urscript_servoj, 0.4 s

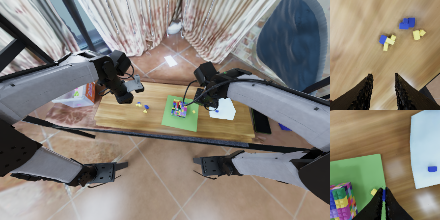R joints 21 90 62 -52 15 44, 302 -240 82, 25 -17 -95, -42 -90 5, 6. L joints -26 108 86 -63 2 37, 331 143 87, 6 -7 -100, -90 -44 -2, 32. Camera 60 -23 555, 40 -4 -92, -5 -100 2
servoj([0.3666, 1.5702, 1.0885, -0.9029, 0.2546, 0.7626]) # right
rq_move(238) # right
servoj([-0.4591, 1.8826, 1.5026, -1.1014, 0.0357, 0.6434]) # left
rq_move(169) # left

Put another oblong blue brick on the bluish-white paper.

servoj([0.1165, 1.4575, 0.9667, -0.7848, 0.1451, 0.4466]) # right
rq_move(244) # right
servoj([-0.5390, 2.0320, 1.6244, -1.1472, 0.0054, 0.8278]) # left
rq_move(167) # left
